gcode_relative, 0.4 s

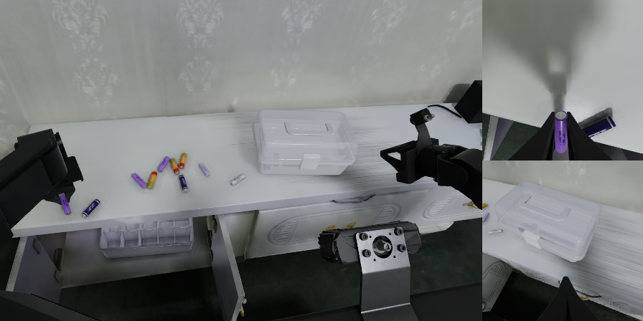R 506 -286 517, 77 27 -58, 34 -94 1, 0. L 583 416 361, 3 2 -100, 34 -94 -1, 12. Base. Camera 81 193 1022, 64 -22 -73, -20 -97 12

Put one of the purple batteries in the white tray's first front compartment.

T2 G91 G1 X-36.6 Y-14.8 Z9.6 A5.3 B-15.8 C-5.7 S0.0
